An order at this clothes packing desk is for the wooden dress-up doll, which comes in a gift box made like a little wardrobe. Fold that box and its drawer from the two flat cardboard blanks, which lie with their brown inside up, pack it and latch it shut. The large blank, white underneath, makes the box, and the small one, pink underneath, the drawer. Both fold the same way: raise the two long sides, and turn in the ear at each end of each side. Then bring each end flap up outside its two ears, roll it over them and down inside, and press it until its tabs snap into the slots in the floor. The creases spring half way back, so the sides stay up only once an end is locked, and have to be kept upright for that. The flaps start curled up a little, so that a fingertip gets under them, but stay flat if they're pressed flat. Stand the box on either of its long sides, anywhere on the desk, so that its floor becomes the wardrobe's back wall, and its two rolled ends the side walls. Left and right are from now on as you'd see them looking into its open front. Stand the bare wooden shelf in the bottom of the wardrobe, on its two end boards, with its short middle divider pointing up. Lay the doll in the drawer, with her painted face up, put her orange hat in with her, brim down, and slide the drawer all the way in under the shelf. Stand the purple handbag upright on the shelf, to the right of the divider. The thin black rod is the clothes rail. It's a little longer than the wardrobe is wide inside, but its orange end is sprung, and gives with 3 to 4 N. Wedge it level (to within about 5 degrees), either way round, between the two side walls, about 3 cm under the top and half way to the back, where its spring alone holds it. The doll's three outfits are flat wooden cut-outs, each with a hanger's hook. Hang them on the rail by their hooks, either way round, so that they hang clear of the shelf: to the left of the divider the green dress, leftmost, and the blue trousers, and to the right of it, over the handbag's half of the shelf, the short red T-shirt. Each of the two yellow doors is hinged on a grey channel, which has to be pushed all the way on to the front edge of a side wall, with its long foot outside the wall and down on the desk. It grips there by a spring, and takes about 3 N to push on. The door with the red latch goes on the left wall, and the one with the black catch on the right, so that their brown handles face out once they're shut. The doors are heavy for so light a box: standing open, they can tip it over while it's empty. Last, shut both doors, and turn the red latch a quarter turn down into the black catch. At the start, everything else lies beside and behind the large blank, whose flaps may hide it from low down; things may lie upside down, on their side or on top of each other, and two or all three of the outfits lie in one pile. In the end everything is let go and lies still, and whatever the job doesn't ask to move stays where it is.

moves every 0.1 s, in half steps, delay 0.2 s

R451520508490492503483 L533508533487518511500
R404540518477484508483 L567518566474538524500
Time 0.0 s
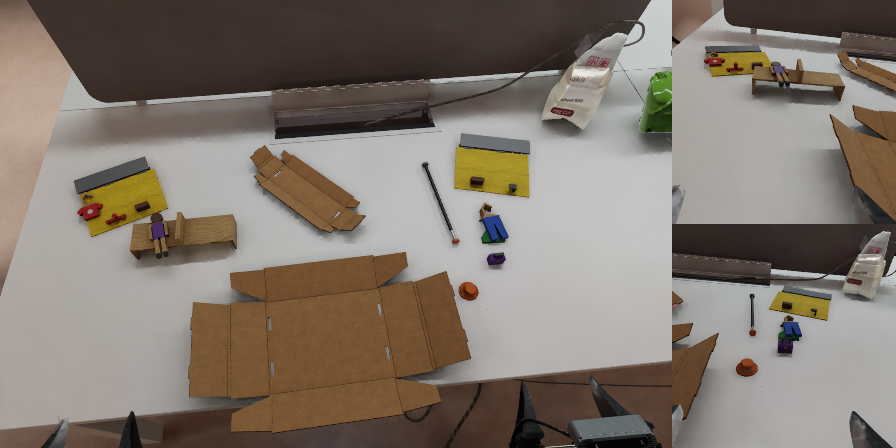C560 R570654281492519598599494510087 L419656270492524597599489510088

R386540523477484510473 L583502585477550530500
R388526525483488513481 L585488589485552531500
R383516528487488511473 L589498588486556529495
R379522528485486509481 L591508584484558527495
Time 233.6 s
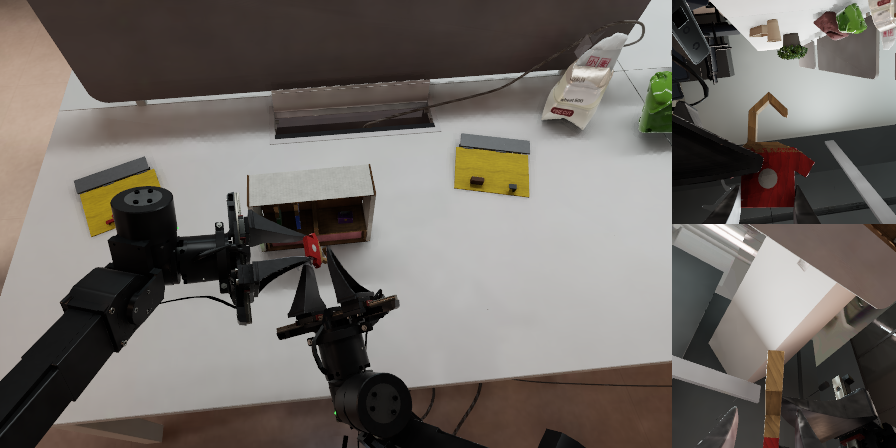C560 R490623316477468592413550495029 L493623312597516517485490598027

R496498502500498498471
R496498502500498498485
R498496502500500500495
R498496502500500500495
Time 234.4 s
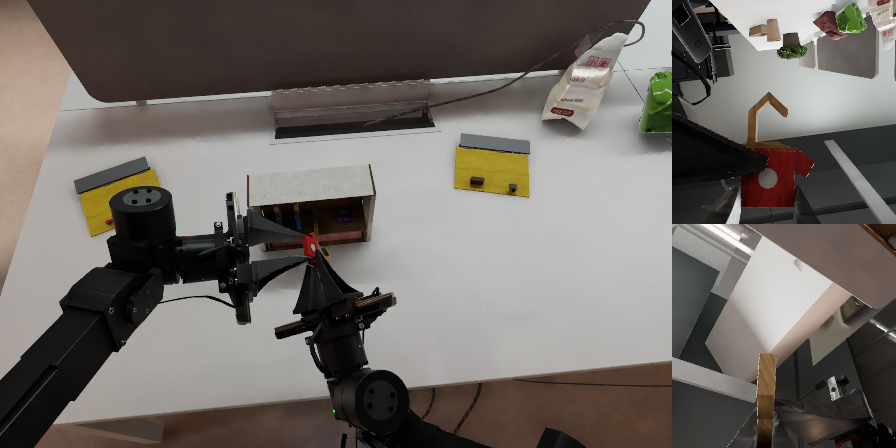C560 R489624316475469592414550494006 L493623313597516517485490598027

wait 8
R514512495502510472495 L500500500500500500515
R527526492505518442495 L500500500500500500515
R531538495506524422495 L458494493502498502510
R524542498505522416495 L417486485
R522542502505520414495 L411490481525496512500
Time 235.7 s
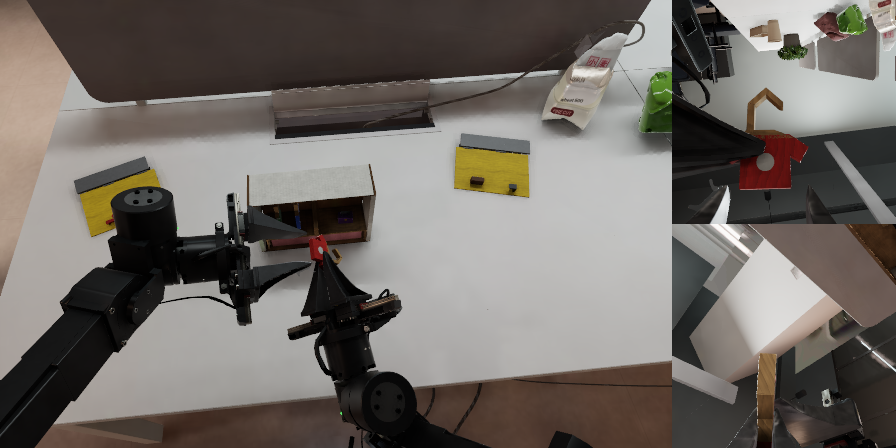C560 R492626316476472593425567501006 L493624312597516517485491598040

R520542504505518414495 L434500478546496522500
R517544509505516414495 L455514480559496533500
R513542513503516414495 L457520488567494540500
R511542517503514414495 L456520492569494544500
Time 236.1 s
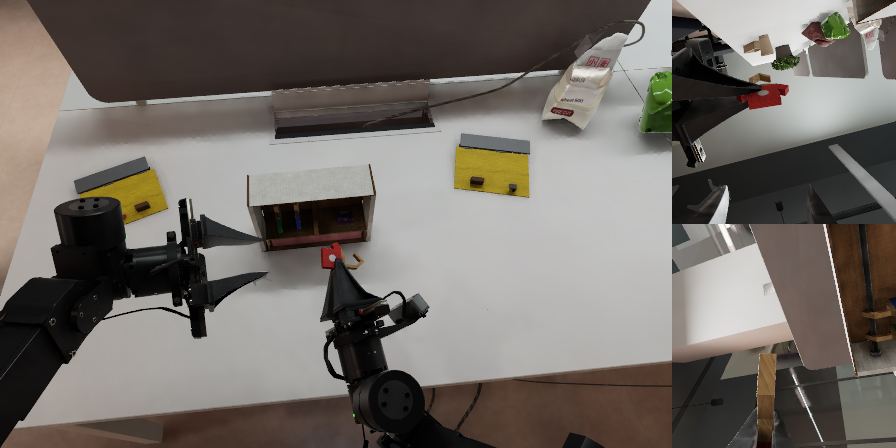C560 R496634317475481595468594510006 L479624309595522523483474595040

R508544519503512412495 L456520492568496548500
R504544524503510412495 L456520494566498552500
R500548528501508412495 L454520494564500553500
R497548534499506412495 L454520494562502555500
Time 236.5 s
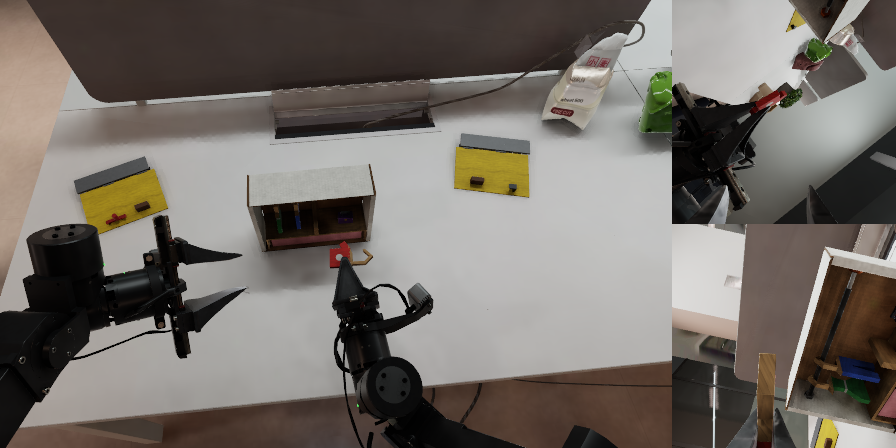C560 R498641321476491597520597514006 L471630307586535537494436576040

R495546538499506412495 L454520492559504559500
R491548539497504411495 L454520492557506561500
R488550543497502411495 L454520494553506563500
R488550547495500411495 L454520494551508566500
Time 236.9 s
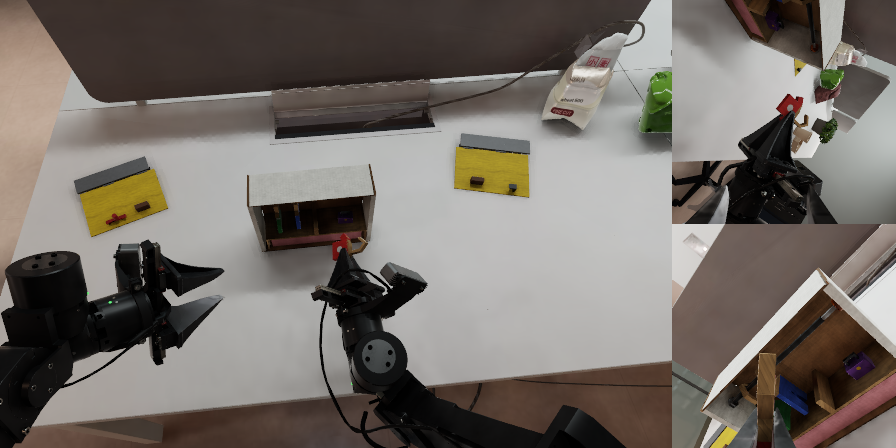C560 R498649328479502598566574513006 L463636305572547550521416549040

R486548551495498411495 L454518496549510568500
R479546556493496411495 L452516496546512570500
R475548560493494411495 L452516496542512570500
R485538535495496441495 L454514496538514571500
